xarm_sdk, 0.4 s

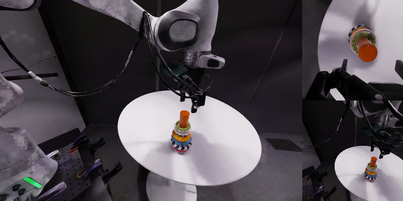R 561 -327 244, 2 -1 -100, 49 87 0, 88. Camera 189 -506 490, 59 65 -48, 73 -68 -2
arm.set_servo_cartesian([560.8, -326.6, 243.9, 179.8, 1.1, 150.7])
arm.set_gripper_position(843)

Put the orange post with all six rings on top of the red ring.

arm.set_servo_cartesian([559.2, -326.3, 256.9, 179.8, -0.3, 150.8])
arm.set_gripper_position(850)
